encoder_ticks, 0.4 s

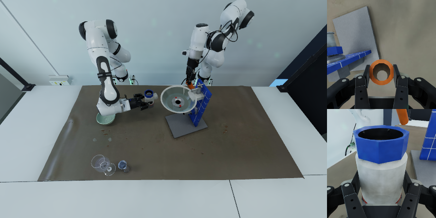R joints -6 18 12 -121 65 89 -141, 422 -109 142, -45 87 -20, 89 46 0, 66. L joints -59 -41 12 -147 19 124 34, 342 170 240, 30 -9 -95, -95 -9 -29, 44. Camera 1044 -33 878, -59 3 -81, 2 100 2
1975,2248,2189,666,2792,3056,447,66,1382,1585,2190,370,2269,3454,2431,44

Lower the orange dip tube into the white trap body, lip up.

1975,2248,2189,666,2792,3056,447,26,1328,1706,2202,486,2163,3517,2395,4
